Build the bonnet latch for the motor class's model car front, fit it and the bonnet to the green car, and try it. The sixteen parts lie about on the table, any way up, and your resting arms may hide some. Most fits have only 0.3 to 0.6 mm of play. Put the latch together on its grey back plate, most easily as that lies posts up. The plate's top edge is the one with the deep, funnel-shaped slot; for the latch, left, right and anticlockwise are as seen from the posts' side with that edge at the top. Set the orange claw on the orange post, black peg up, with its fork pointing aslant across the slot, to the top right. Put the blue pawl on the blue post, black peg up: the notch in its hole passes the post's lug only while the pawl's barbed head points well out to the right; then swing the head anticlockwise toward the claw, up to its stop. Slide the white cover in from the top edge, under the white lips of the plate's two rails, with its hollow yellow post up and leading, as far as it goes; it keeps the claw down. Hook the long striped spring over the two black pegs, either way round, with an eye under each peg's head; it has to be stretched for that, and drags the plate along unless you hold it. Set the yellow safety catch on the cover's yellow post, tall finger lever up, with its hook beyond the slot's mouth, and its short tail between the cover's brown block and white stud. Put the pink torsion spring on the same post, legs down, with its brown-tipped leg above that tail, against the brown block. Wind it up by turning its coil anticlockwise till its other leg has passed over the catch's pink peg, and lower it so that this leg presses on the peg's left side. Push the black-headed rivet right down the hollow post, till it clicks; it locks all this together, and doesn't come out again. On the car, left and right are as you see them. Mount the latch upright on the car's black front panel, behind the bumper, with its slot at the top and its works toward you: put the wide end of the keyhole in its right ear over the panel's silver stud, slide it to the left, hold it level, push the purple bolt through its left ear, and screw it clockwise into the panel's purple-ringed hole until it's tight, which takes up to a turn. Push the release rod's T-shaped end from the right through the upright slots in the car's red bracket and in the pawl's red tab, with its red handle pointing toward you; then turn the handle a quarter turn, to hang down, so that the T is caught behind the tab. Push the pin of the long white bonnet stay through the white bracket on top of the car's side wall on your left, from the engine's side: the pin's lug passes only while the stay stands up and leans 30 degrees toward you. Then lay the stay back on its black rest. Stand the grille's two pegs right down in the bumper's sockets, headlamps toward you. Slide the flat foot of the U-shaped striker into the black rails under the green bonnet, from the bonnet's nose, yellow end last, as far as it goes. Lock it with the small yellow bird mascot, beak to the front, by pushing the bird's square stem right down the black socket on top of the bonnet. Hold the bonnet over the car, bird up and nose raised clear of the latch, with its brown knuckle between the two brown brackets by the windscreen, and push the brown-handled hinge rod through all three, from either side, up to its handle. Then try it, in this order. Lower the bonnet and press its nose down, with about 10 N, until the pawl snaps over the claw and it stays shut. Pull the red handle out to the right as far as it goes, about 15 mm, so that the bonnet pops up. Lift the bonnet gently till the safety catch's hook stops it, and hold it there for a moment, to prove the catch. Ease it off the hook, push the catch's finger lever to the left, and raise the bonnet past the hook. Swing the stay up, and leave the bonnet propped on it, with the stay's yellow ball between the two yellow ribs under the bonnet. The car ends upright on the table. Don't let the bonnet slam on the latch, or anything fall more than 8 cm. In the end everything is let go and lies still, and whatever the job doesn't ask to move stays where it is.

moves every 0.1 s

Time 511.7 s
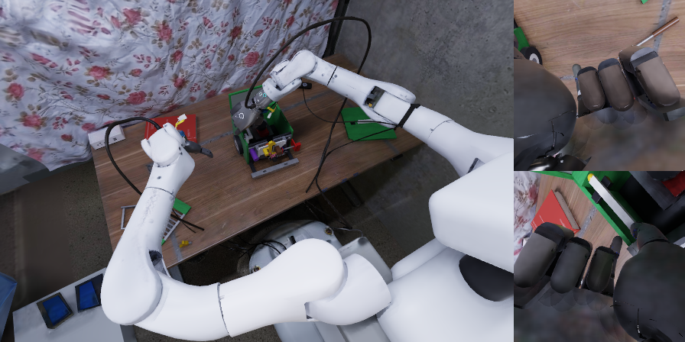C559 R489695415497583556597489522017e591629378 L448685374545589489423544546075e450618259

L477518472504499505500
L486512481502499503500
L488513482502500502508
L483517479504500504508
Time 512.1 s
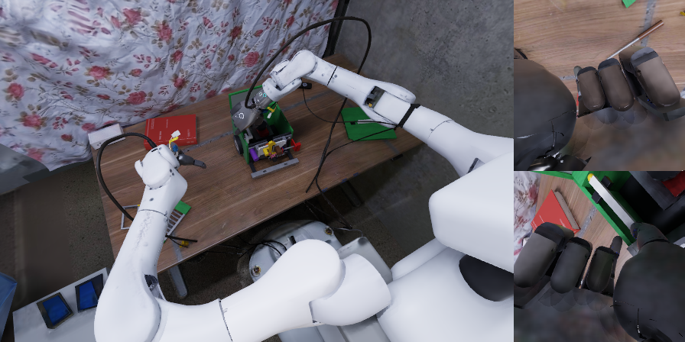C559 R489695415497583556597489522017e591629378 L443689368541591493421539548081e451617250

L477521472504499505500
L484515479504499504500e513524473
L479520473505499505508e515521468
L476524469506499505508e517517465
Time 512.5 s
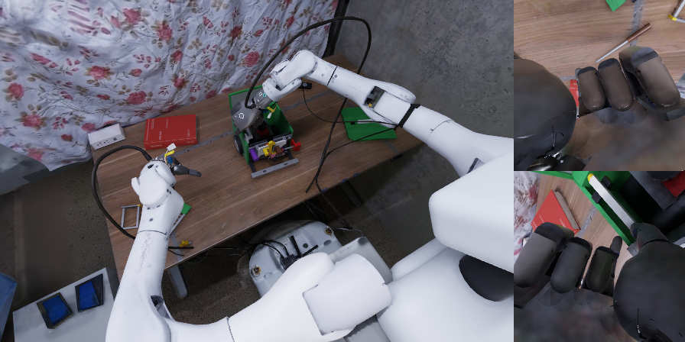C559 R489695415497583556597489522017e591629378 L436695362536593498419532550089e455625241

L473528465506499505500e518516463
L479522471504499504500e515517471
L478524470504499504500e516525471
L479525472504498504500
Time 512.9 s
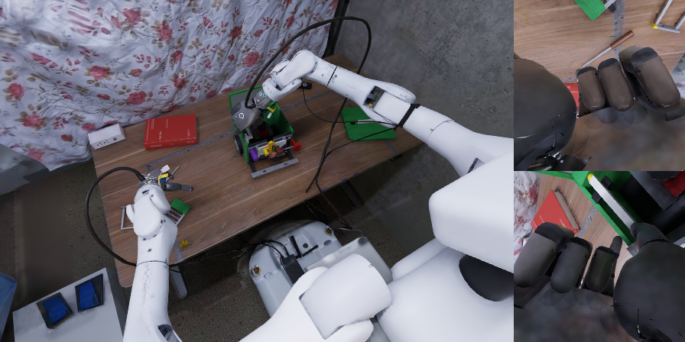C559 R489695415497583556597489522017e591629378 L428703352530595505417524551091e461632231

L480525474504498503500
L488515484502499502500e513525486
L487516484502499502500e514527488
L485517485505500503500
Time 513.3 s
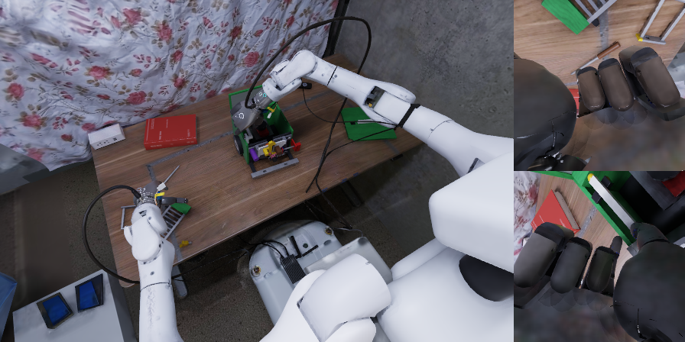C559 R489695415497583556597489522017e591629378 L422710345526596509416518552091e466642225

L480523479505499504500
L488517484503499502500
L488518484502499501500
L484520483504500503500
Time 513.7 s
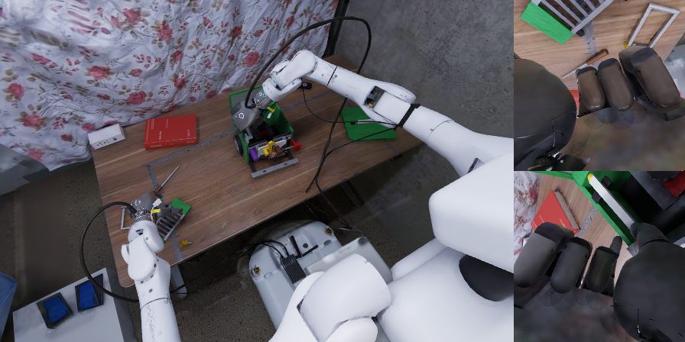C559 R489695415497583556597489522017e591629378 L416717339522596515416511552091e469646221

L483526479503499503500e510513494
L491521484501499502500
L493517490502499501500
L493515493
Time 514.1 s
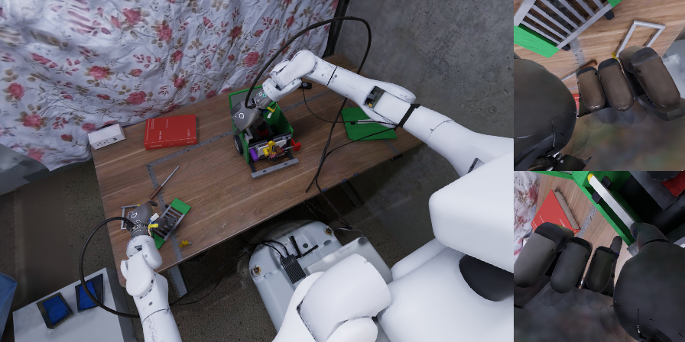C559 R489695415497583556597489522017e591629378 L412724334519596519415506552091e472649220

L493517491501500501500
L495512493
L496510494501499501500
L497509496
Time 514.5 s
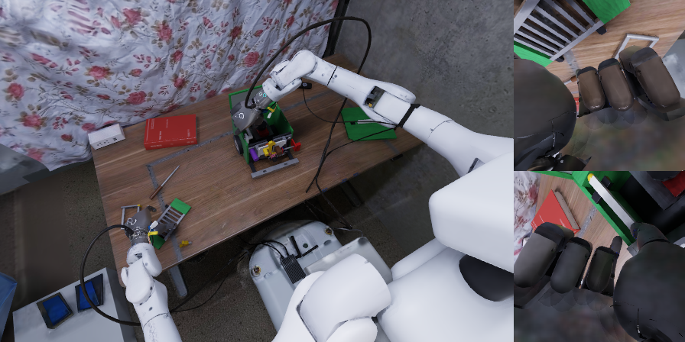C559 R489695415497583556597489522017e591629378 L409729331517596520414504552091e472651221

L498508497
L497507497501500501500
L497507497
L498508496
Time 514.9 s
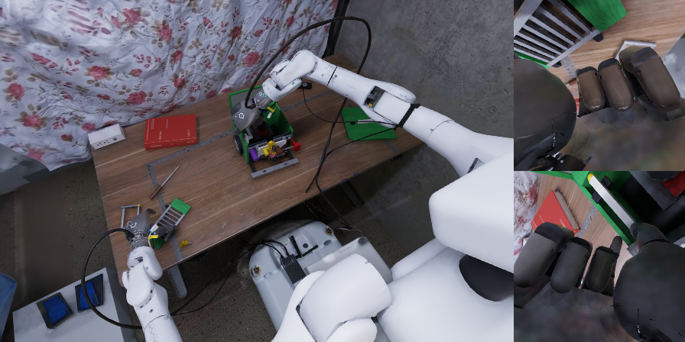C559 R489695415497583556597489522017e591629378 L408731330516596521414503552091e473652221

L499504498
hold
hold
hold
L501506501501500501500
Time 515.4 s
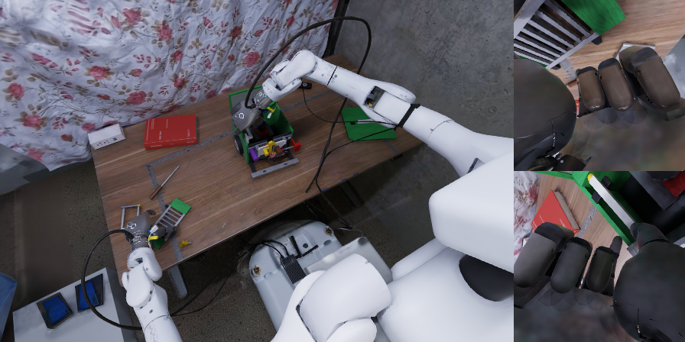C559 R489695415497583556597489522017e591629378 L408732330516596522414502551091e473653221

L502511502
L504513501500500501500
L503510502
L502508502500500501500
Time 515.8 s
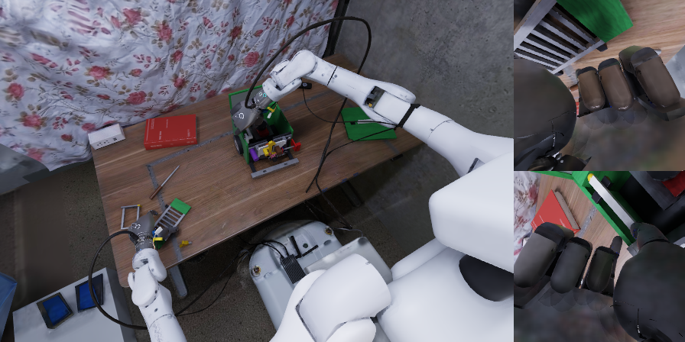C559 R489695415497583556597489522017e591629378 L409736331514596522414501552091e474655222

L501508501
L500508501
L500508501
L501505502
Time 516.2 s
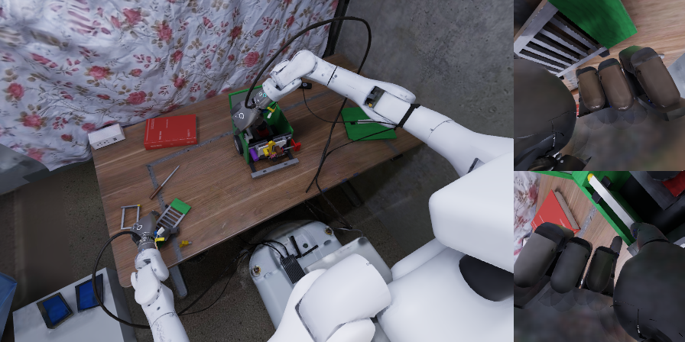C559 R489695415497583556597489522017e591629378 L409739331514597522414500552091e474656224

L501503501
hold
L500500499500500500460
L500500499500500500460
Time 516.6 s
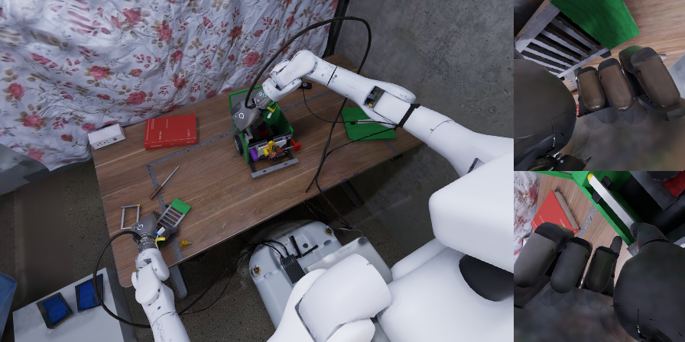C559 R489695415497583556597489522017e591629378 L410740331514597522414500552077e474656224

L500500499500500500460
L500501499500500500460
L500501499500500500460
L499500500
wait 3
L502486500
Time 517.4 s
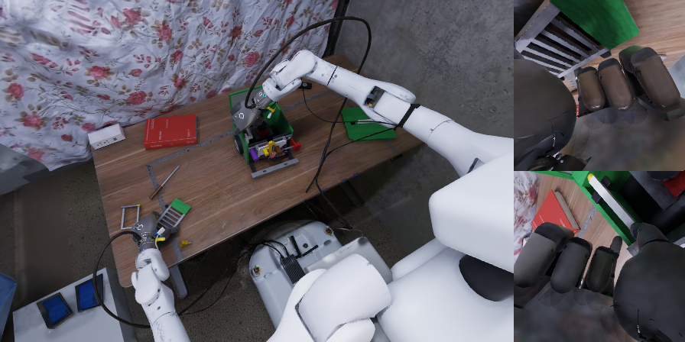C559 R489695415497583556597489522017e591629378 L410739331514597522414501552077e474656223

L504471501500500499490
L514470508503502496490
L524478512505503493490
L531485513504503491490
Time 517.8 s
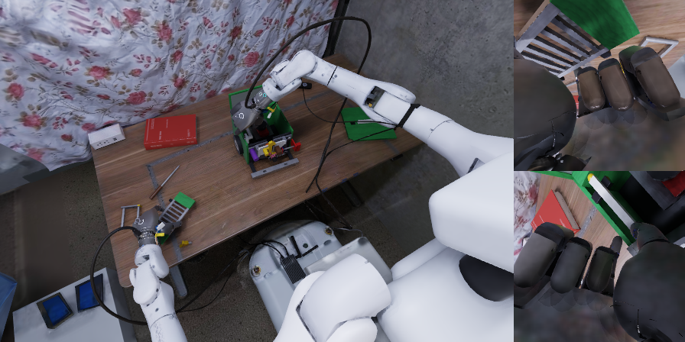C559 R489695415497583556597489522017e591629378 L415731334520595525416504553077e474653220

L520490509503502494490
L520489510504502494490
L526488511504502492490
L532486514505503491490
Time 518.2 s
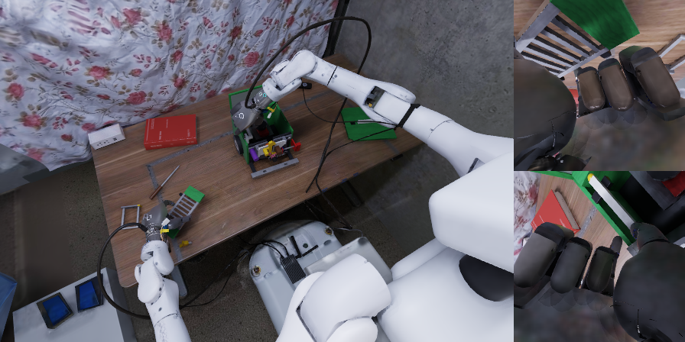C559 R489695415497583556597489522017e591629378 L427726339533590529419512557077e476654219

Re500494502 L521490510503502494490
Re501494502 L521491510503502494490
R501499503 L527488512504503492490
L532486514505503490490
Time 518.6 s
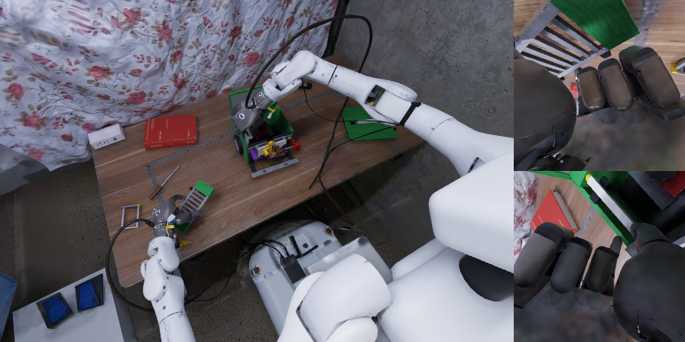C559 R489696415498583555597488522017e592628379 L437722343544584531422518560077e477656218

R499498500 L521489511504502494490
R499498500 L521490511504502494490
L528488513504503492490
L534487515505504490490
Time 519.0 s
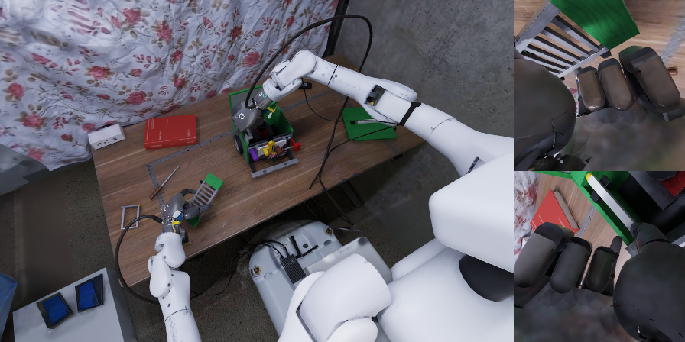C559 R489695415497583555597488522017e592628379 L446719347552579534426522563077e478657219

L522490511504502494490
L522490510503502494490
L528488513504503491490
L533487515505503490490
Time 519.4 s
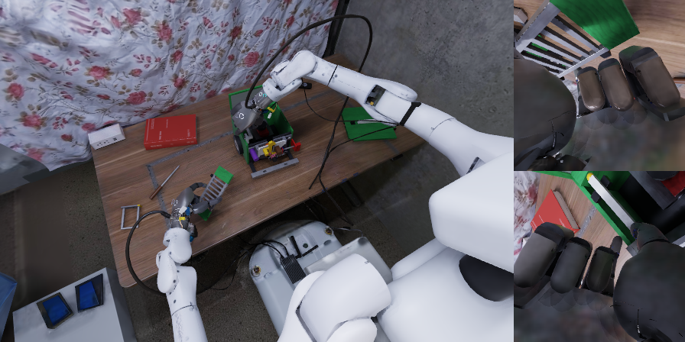C559 R489695415497583556597489522017e593628379 L457714352563569536431527567077e479660219

L522491511504502494490
R510490499 L523490510503502494490
R520481497500500502500 L528488513504503491490
R525476496500500504500e541508515 L534486515505504490490
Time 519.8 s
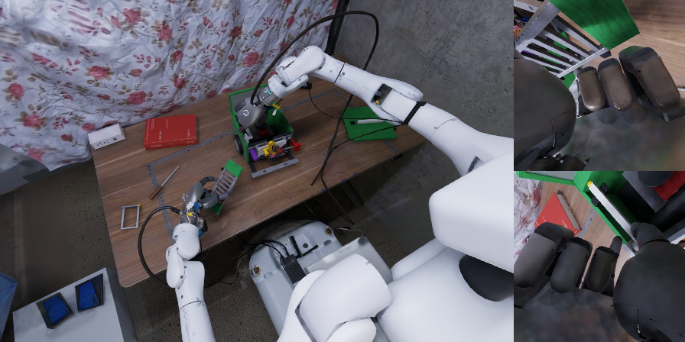C559 R494690415496583555597490521017e599629382 L468710356571560537437531571077e481663221

R517486495e530504510 L522491510504502494490
R518487497501500502500 L523490510504502494490
R522481495500500503500 L528488513504503491490
R526477496500500504500 L534486515505504490490
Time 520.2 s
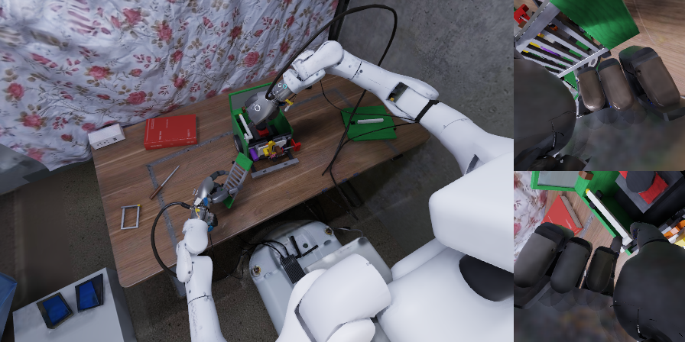C559 R502682413493583555598494521017e611631385 L478707361578550537443534575077e483666223

R516484497 L522490511503502494490
R516485495500500503500 L523490510503502494490
R521482492500500503500 L528487513504503491490
R525479493501500504500 L534486515505503490490
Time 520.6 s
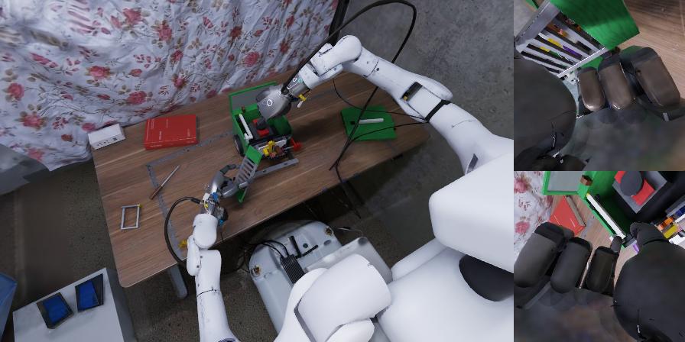C559 R510675410490582556598498521017e622632386 L488703365584539537449536578077e485670226

R516486494500500503500 L522490510504502494490
R514490486500501504505 L522490510504502493490
R516491476500501506505 L527488513504503491490
R519491471500500507500 L534486514505504490490e506510512
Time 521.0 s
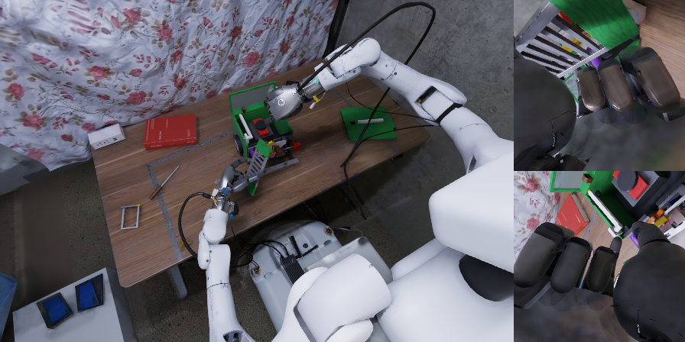C559 R516669404485581556598505520021e633635385 L499699370589527535456537582077e488674229

R513495480500500505500 L523489510504502494490
R513495480500500505500 L523490510503502494490
R516492475500500506500 L528488513504503491490
R518491472500500506500 L532486514505503490490
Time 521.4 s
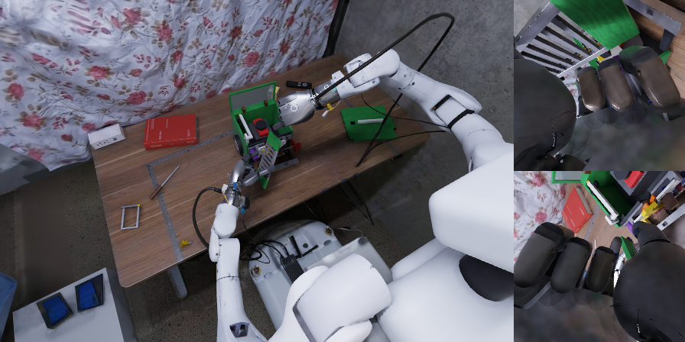C559 R522666395479580556597512519021e644638381 L509695374593516533463538585077e491678233

R512494479500500505500 L523490510504502493490
R510496483500500504500 L518492508503502495490
R510496484500500504500 L516492508502502495490
R509495485499500503500 L516492507502501495490
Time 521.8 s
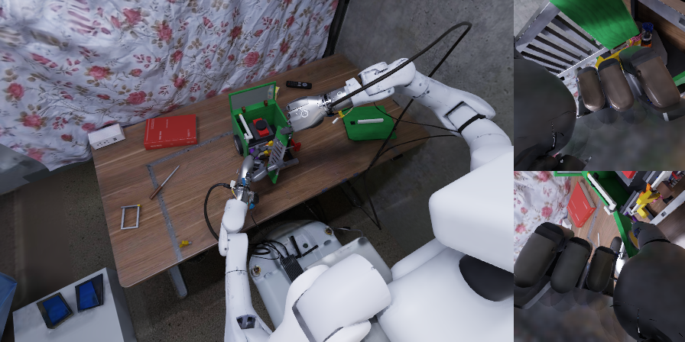C559 R527664388474578556596518519021e653640378 L516692378595508532468537587077e494681237

R508496488499500503500 L514494505502501496490
R506497491 L511495504502501496490
R505499493500500502500 L508495504502501497490
R504498493 L507495504
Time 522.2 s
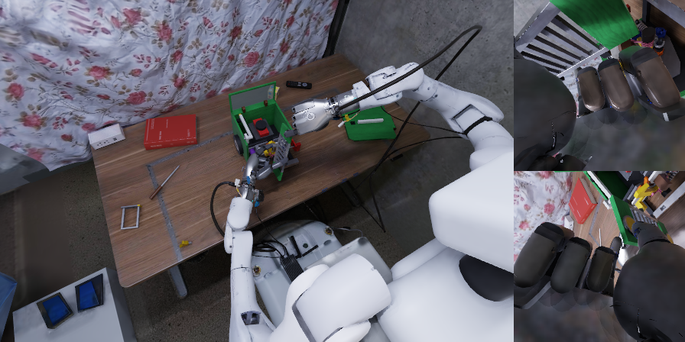C559 R529663384472578556596521519021e657640376 L520691379595503531471537588077e496682239

R504498494 L507495503501501498490
R504498494500500502500 L508495503502501497490
R504498495 L508496503502501497490
R503500496 L505497502
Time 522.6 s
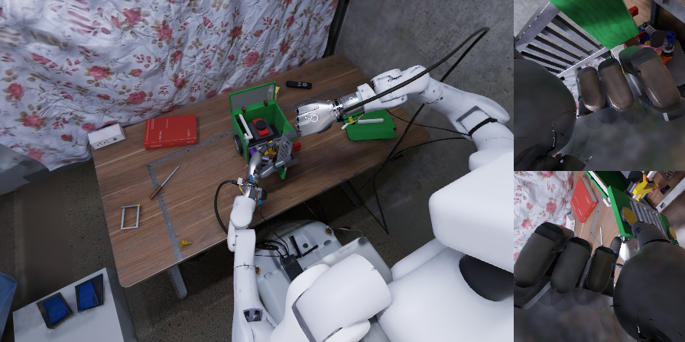C559 R530662382471577556596523519021e660640374 L523690380596500530473536589077e497683240

L502497501
L500498500
L500498500
L500498500
L501498500
L501498500
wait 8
R497504505
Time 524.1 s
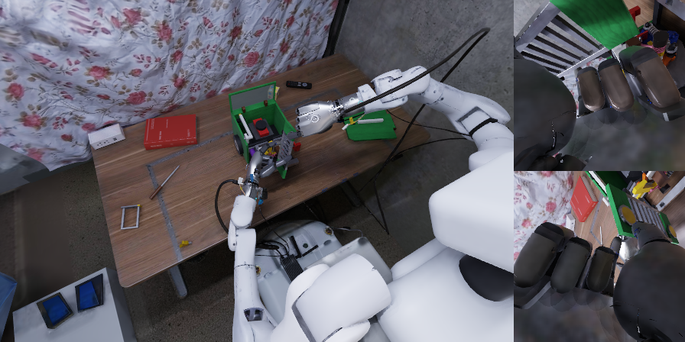C559 R530662382470577556595523519021e660640374 L523689381596499529473536589077e498684240

R495508509
R494510508501500500500
R495509506
R496508503
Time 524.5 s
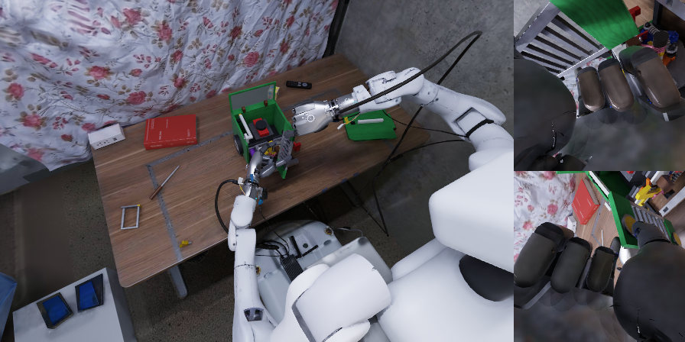C559 R528664386470576558595523519021e659641374 L523689381596499529473536589077e498684240

R498505502
R498505502
R498506503
R498507503
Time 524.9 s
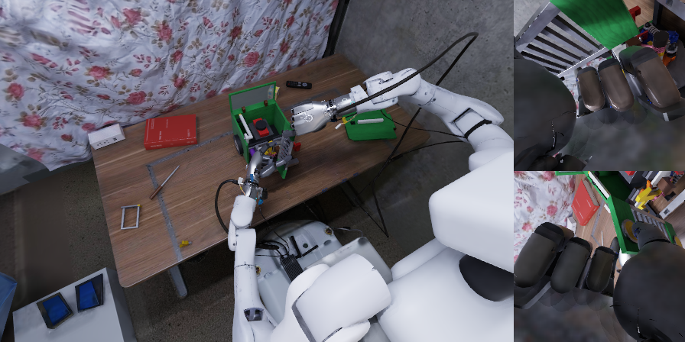C559 R528666387470576558595523519021e658642374 L523689381596499529473536589077e498684240

R498507502
R499505501
R499503499
R499501499500500500477
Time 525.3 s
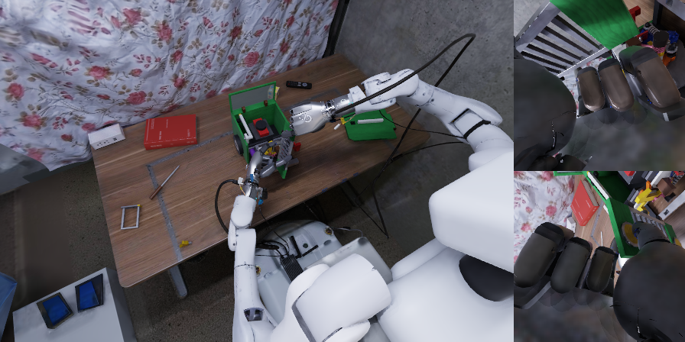C559 R527667388470576557595523519015e658643374 L523689381596499529473536589077e498684240

R500501499500500500477
R500501499500500500492
R500501500500500499492
R500501500500500499492
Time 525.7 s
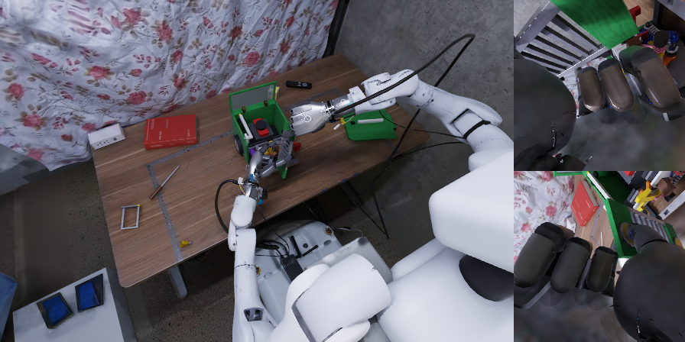C559 R527667388470576557595523519009e657643374 L523689381596499529473536589077e498684240

hold
hold
hold
hold
L500500500500500500519
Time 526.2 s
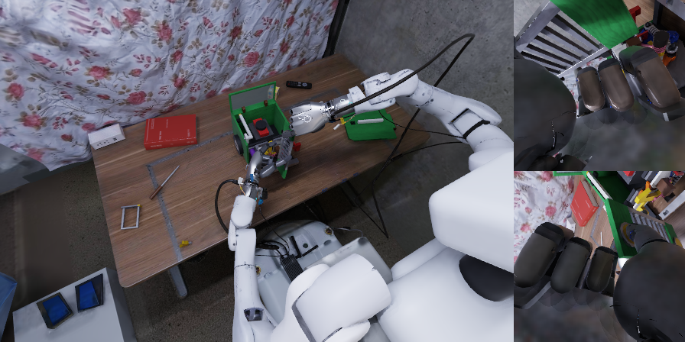C559 R527668388471576557596523519009e657643374 L523689381596499529473536589077e498684240

L500500500500500500519
L500500500500500500517
hold
hold
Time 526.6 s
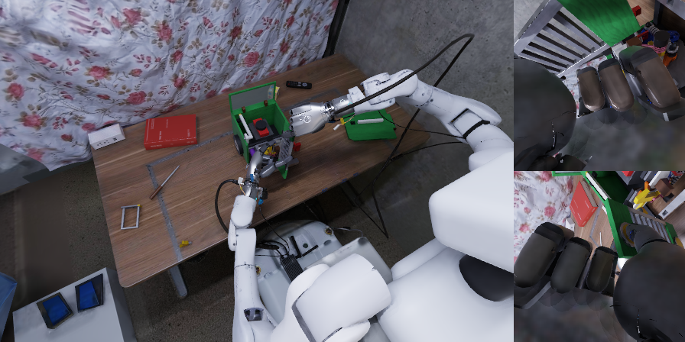C559 R527668388471577557596522519009e657643374 L523689381596499529473536589091e497684240

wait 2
L493500498
L487500496
L484501496
L490502497
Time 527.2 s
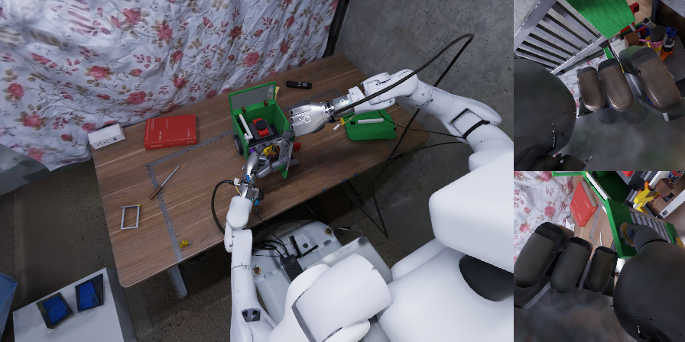C559 R527668388471577557596522519009e657643374 L520689380596498529473536590091e497683240

L492502497
L492501497
L490502497
L491502497
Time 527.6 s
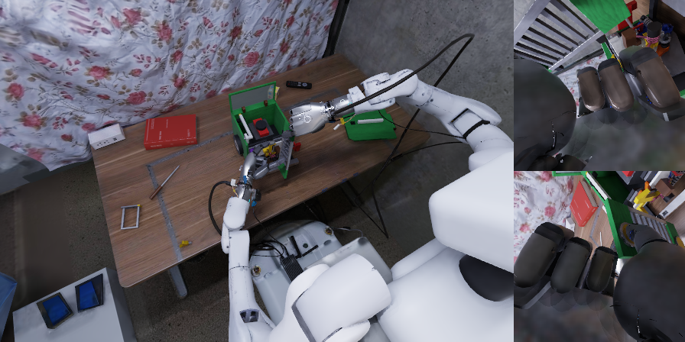C559 R527668388471577557596522519009e657643374 L517689379596498529473536590091e496683240

L491502497
L491501497
L494501498
L497502499
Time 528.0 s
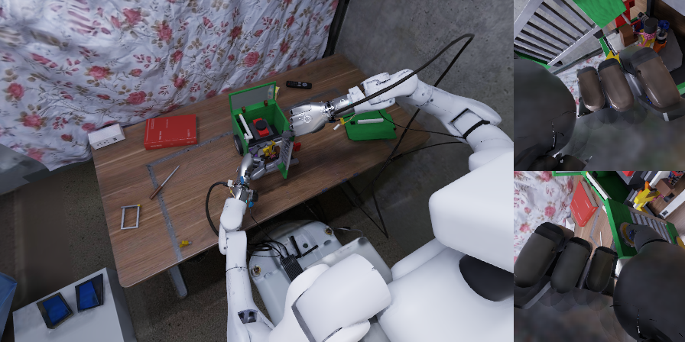C559 R527668388471577557596522519009e657643374 L515689378596499529473536589091e495682239

L498502499
L498502499
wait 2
R506505493494505502493
R512510486488510504493
R518517482486513504493
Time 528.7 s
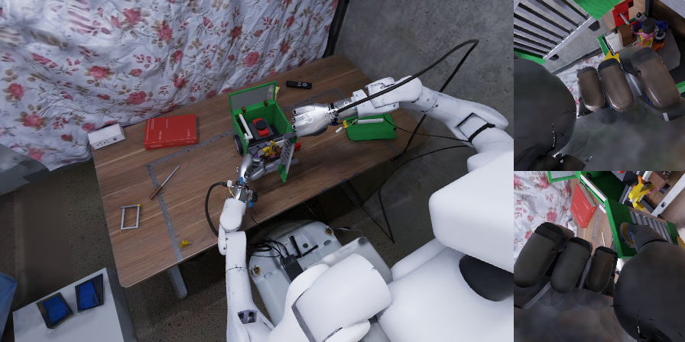C559 R529669385472581552596528507009e663644370 L515689378596499529473536589091e495682239

R518518481486513504493
R518518480486513504493
R518518480486513504493
R516519484486512504493
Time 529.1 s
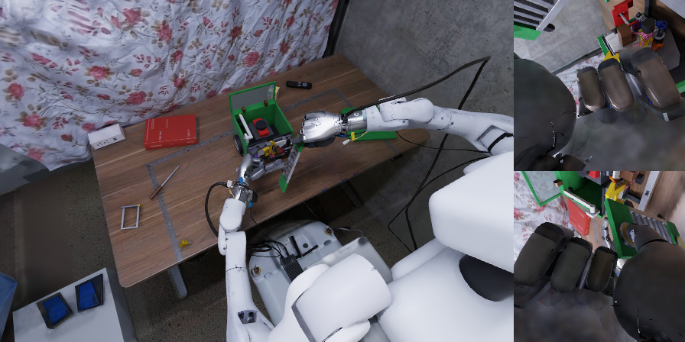C559 R535674378474588541592535483009e674645361 L515689378596499529473536589091e495682239

R513521488485512504493
R508523499485513503493e509520478
R504524507485513503493e502529480
R502524511485513505493
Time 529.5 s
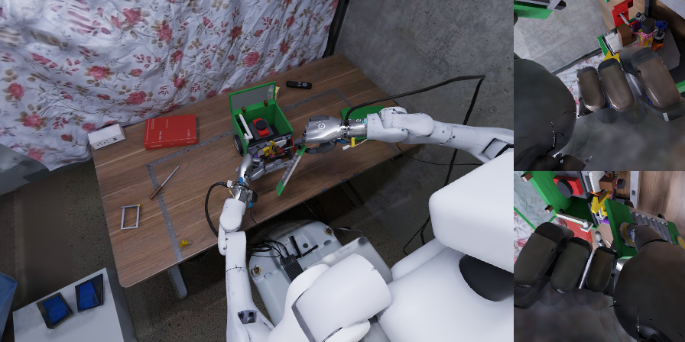C559 R537681379474593527585535460009e677650354 L515689378596499529473536589091e495682239

R502524512486513505493
R502522510487512503493 L493507489498498501500
R501518508489510503493 L486514478495496501500
R501516506490508503493 L483518473494495501500
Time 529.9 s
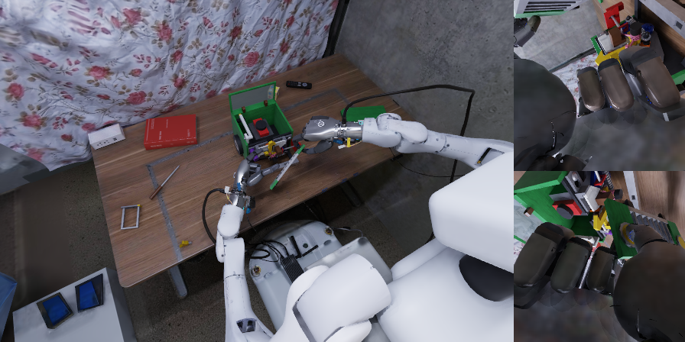C559 R538688384472595516575532442009e677656349 L511693372595501533470539587091e495680234

R501512502493505501493 L490512483497497500500
R501512504494505501493 L490512482497497500500
R500513506492507502493 L486514477496496501500
R501516507490509503493 L482519472494495501500
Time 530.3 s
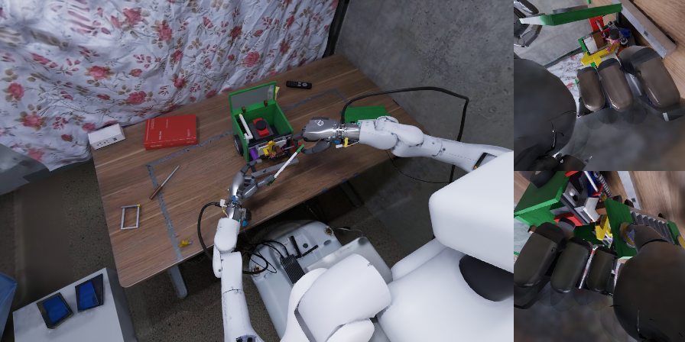C559 R538692387470595509568528432009e676660347 L506698364593504537465544583091e495677226

R501511503494505502493 L489511483496497501500
R501512502494505501493 L490511483497497501500
R500513505492507502493 L486514478496496501500
R500516506490508503493 L483520472494496501500
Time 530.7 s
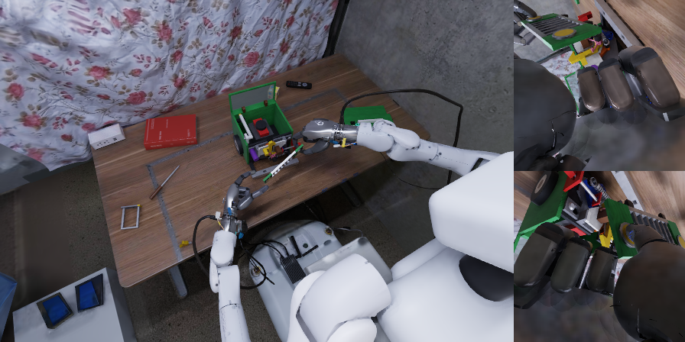C559 R538695389468595504562524425009e675663345 L501703357591507541461547579092e496674219

R500511503493505502493 L489512482497497500500
R501511504494505501493 L489512483497497500500
R500513505492507502493 L485514478496496501500
R501516507490509503493 L482519472494495501500
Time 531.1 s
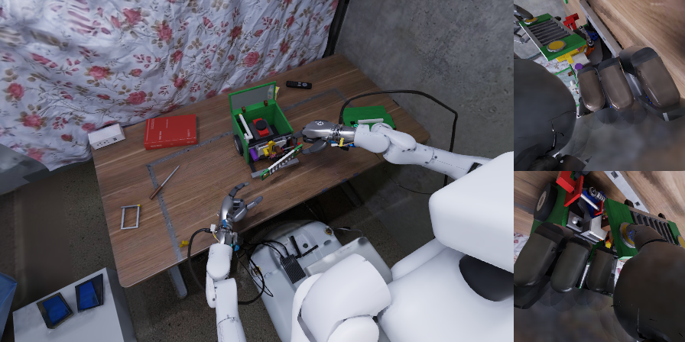C559 R538699392464593496552517417009e673668342 L495709347589510545456551574092e497670213

R500511503494505502493 L489512482496497500500
R500514505492507502493 L502514504496497501481
R500518509488511504493 L512517521495495501481
R500521509488511504493 L521514528496496500473
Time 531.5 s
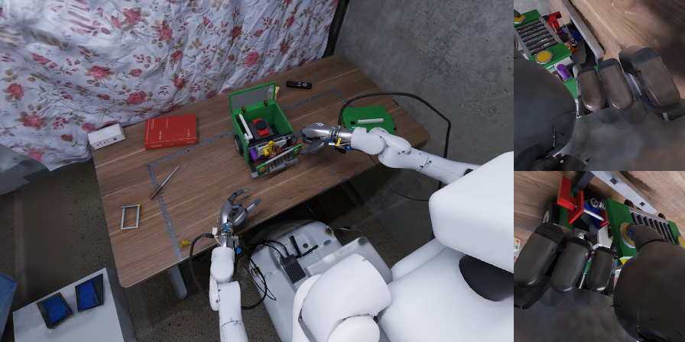C559 R538705396458590489541508409009e670672338 L495716349585515550451556567067e498670212

R500520507490509503493 L523508531498498500481
R500517507491507503493 L521505530499499500494
R500512504494505502493 L515502521
R500511504497502500493 L513502518499499500500
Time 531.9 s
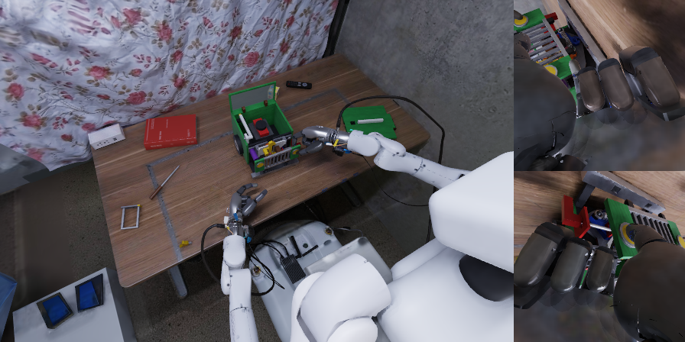C559 R537710399454587484532500405009e667676335 L502719359584517551449557565053e500674217

R499510502 L511503517
R498510502 L512501516
R498508501 L509502514500499499500
R498507501 L507502511
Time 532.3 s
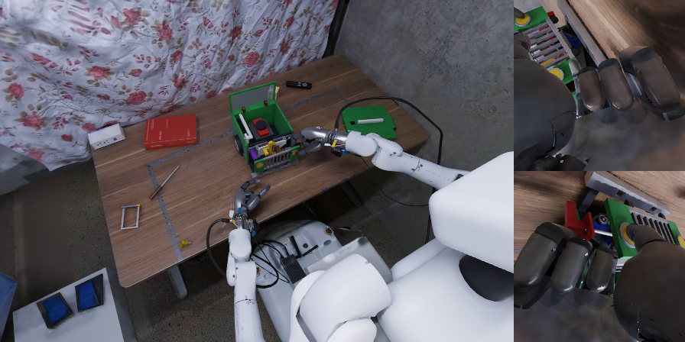C559 R537714400454587484532499405009e666677336 L505720364584517552449558564053e501677221

R499505500 L507502509499499500500
R499504500 L506502508
R498504500 L506500508
R498505500499500500493 L505500508
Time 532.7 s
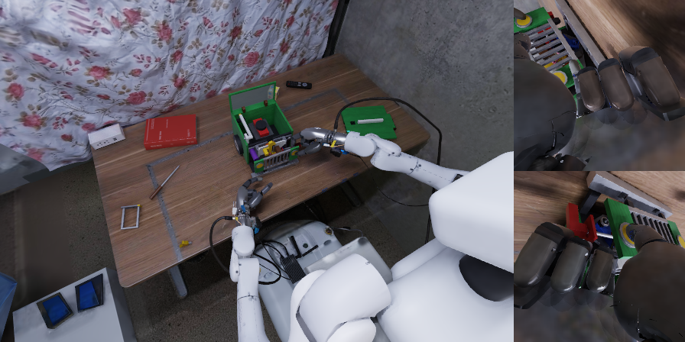C559 R537715401454587483532499405009e665677336 L507721366583518552448558563053e501678222

R498504500 L505501508
R499503499 L504501505
R499501498 L502500503
R499501498 L501500502
